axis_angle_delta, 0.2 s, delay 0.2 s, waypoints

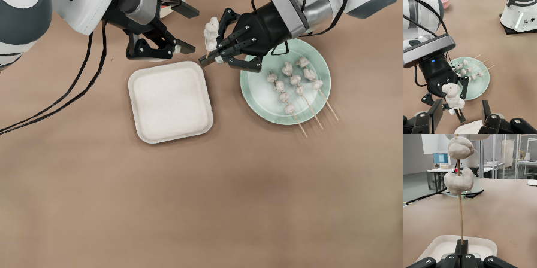R 280 -48 102, -44 88 -20, 89 45 0, 2. L 267 -12 259, -5 -71 -70, -100 8 -1, 52. Camera 1 -1 858, 19 -5 -98, 0 -100 5

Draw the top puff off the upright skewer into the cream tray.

right position: -0.4 -0.4 -0.5; rotation: -0.23 -0.11 0.97 2.2; gripper: 0.0
left position: 0.9 -3.9 -2.1; rotation: 0.28 0.23 0.93 2.0
